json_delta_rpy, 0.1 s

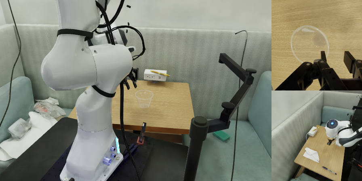R 464 38 115, -2 -36 -93, -4 93 -36, 38. Camera -501 -299 679, 82 27 -50, 31 -95 0

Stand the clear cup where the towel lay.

{"arm": {"position": {"x": -0.8, "y": -1.7, "z": -2.0}, "rotation": {"roll": -0.5, "pitch": -0.1, "yaw": -0.2}}}
